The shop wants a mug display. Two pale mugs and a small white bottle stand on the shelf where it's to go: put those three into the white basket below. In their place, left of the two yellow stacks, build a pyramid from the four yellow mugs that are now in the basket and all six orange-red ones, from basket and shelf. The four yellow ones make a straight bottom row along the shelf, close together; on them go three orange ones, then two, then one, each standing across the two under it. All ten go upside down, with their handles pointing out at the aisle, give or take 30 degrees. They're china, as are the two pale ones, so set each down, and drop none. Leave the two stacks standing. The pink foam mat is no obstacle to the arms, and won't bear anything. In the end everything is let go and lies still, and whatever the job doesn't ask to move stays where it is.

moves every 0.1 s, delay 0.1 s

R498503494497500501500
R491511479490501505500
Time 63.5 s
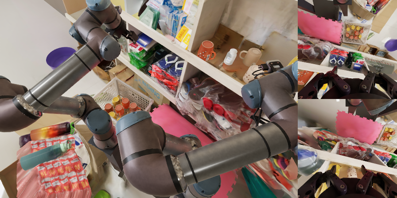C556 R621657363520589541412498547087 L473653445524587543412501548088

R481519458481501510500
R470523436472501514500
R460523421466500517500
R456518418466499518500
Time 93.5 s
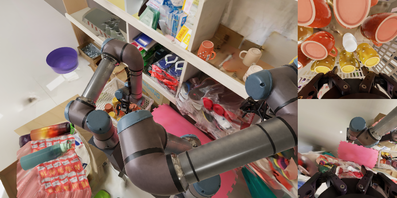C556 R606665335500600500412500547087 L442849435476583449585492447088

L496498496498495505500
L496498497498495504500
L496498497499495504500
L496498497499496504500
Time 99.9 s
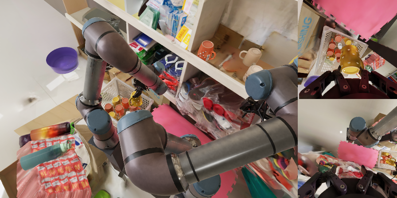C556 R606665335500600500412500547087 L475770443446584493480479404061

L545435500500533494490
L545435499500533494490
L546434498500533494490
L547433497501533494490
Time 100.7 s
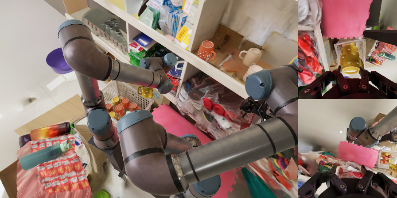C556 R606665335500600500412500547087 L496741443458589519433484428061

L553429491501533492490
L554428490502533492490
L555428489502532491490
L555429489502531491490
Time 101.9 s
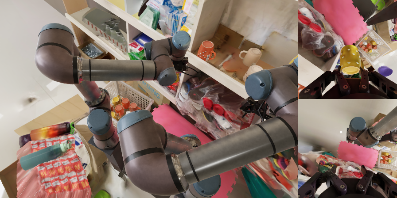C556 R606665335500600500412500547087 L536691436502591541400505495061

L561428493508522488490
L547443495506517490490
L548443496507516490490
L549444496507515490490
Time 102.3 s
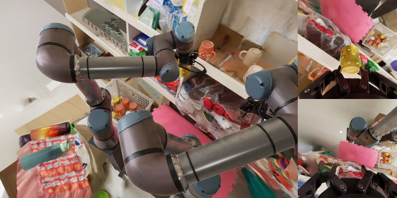C556 R606665335500600500412500547087 L549675435518588544402513513061

L551443497508515490490
L553442497509515489490
L557438499510515488490
L561435499511515487490
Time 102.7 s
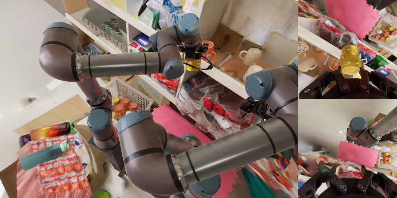C556 R606665335500600500412500547087 L559664434529584546405519524061

L562434501512514487490
L562434501512513487490
L558439502511511487490
L554443503511509488490
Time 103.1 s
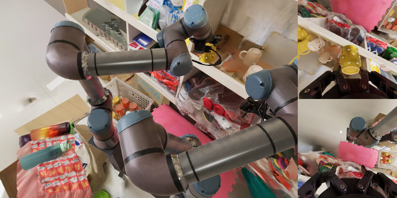C556 R606665335500600500412500547087 L574649435543576549411526538061

L539458502508506491490
L526472502505504494490
L514484501503502497490
L507491500
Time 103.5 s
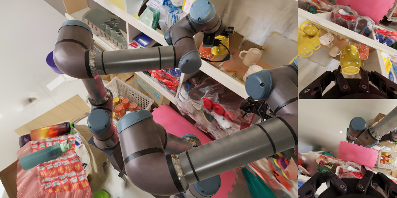C556 R606665335500600500412500547087 L586636435553567551417530547061

L503495500
L501497500
L501498500
hold
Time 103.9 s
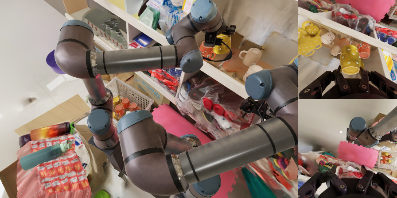C556 R606665335500600500412500547087 L587635435554566552417530547061

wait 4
L503504499500502501490
L513514495502507504490
L526527490504514508490
L541543484506523513490
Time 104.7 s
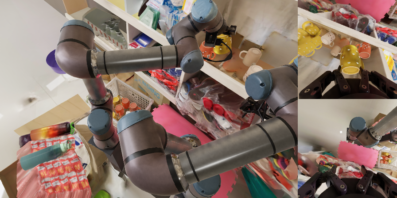C556 R606665335500600500412500547087 L588636435554566551418529549061

L553557478508530517490
L560568474509535519490
L562573472510538519490
L559572472509538517490
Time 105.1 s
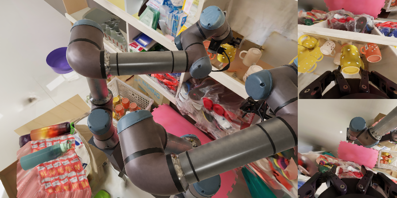C556 R606665335500600500412500547087 L600648430556571543428516568061

L551565475508534514490
L538551481506526510490
L525534487504518507490
L514520493503510504490
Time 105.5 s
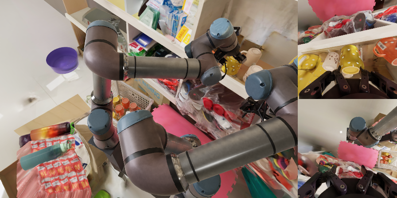C556 R606665335500600500412500547087 L613664424557576531449503586061

L507510496501505502490
L504505498
L502502499
hold
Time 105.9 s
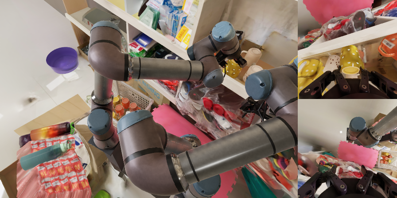C556 R606665335500600500412500547087 L615667423557577529455500589061

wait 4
L500500500
L500501500
L500502500
L500502500
L500503500
L499504500
L499504500
L499504500
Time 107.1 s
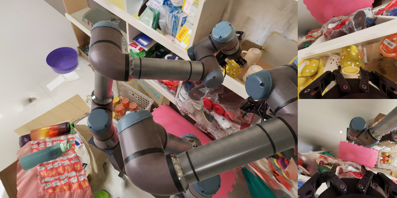C556 R606665335500600500412500547087 L616668423558577529455501589061

L500504500
L500504500
L500504500
L500504500
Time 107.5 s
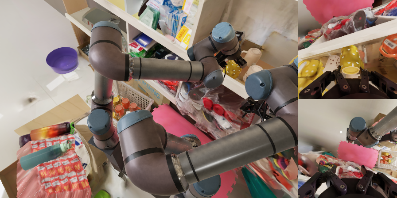C556 R606665335500600500412500547087 L616668423558577529455501589061

L499504500
L499504500
L500500500
hold
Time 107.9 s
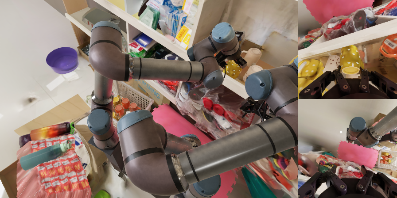C556 R606665335500600500412500547087 L616668423558576529455501589061

L500499500
L500498500
hold
hold
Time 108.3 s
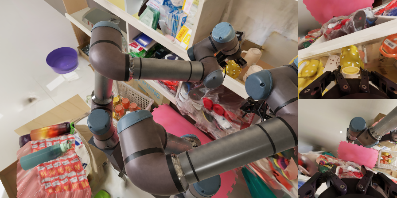C556 R606665335500600500412500547087 L616668423557577529455501589061

hold
hold
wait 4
L500500500500500499527
L500500500500500499527
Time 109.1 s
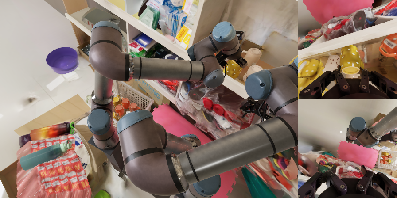C556 R606665335500600500412500547087 L616668423557577529455500589061

L500500500500500499527
L500500500500500499527
L500500499501506502526
L499499499502511504508
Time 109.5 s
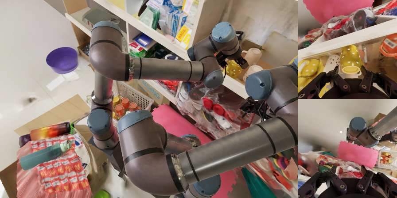C556 R606665335500600500412500547087 L616668423558576529455501589084

L499498498504517507500
L500497498504522508500
L500498497505525509500
L500499497505527509500
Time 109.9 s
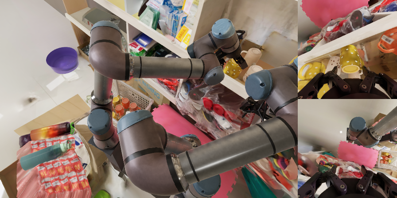C556 R606665335500600500412500547087 L616667423558578525464497593088

L500500497505527509500
L500500497504528509500
L500500498504529509500
L500500498503529508500
